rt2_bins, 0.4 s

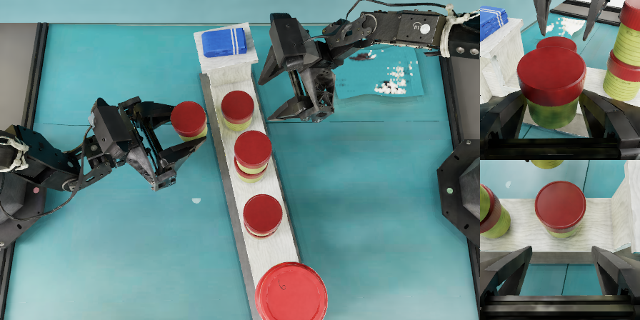R 143 -47 143, -15 65 -75, 97 24 1, 64. L 92 88 138, 45 -87 -20, -89 -46 0, 50. Camera -166 1 797, 29 1 -96, 0 -100 -1

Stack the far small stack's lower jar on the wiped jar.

0 121 152 127 128 128 128 0 128 128 128 128 128 128 118
